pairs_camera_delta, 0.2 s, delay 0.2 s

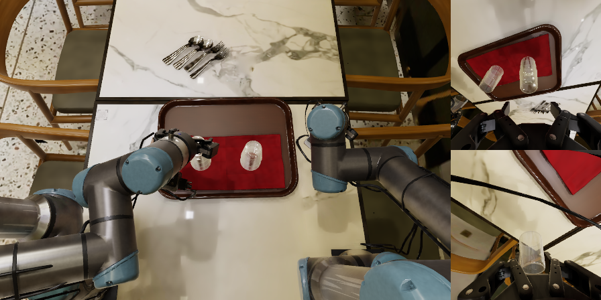R 333 -86 947, 40 -9 91, -71 -66 25, 55. L -81 -33 826, 17 -23 96, -96 -25 11, 87. Camera 978, 0 -35 -94

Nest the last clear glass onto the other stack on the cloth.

R: position x=-104 y=-7 z=-47 rotation rx=-3.4 ry=-11.6 rz=-25.5 grip=-41 | L: rotation rx=+0.0 ry=-0.1 rz=+0.0 grip=+1
